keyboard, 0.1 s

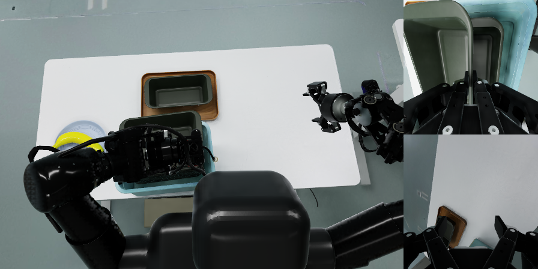R 314 933 412, -22 88 41, 36 47 -81, 79. L -105 961 284, -5 95 30, 11 31 -95, 9. Camera 1227, -1 94 33, 100 1 0

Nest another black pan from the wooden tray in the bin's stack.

L> f3 s11 k1 q1 j1 x9
